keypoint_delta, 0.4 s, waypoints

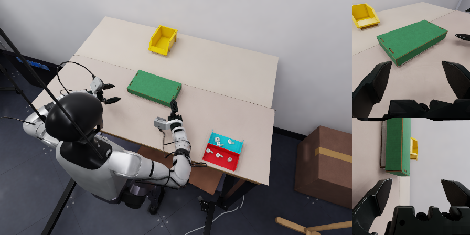R -18 854 554, -13 10 99, 4 -99 11, 78. L -281 824 615, 82 35 45, 48 -2 -88, 77. Camera 937, 0 86 50, 100 0 0

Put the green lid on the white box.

done
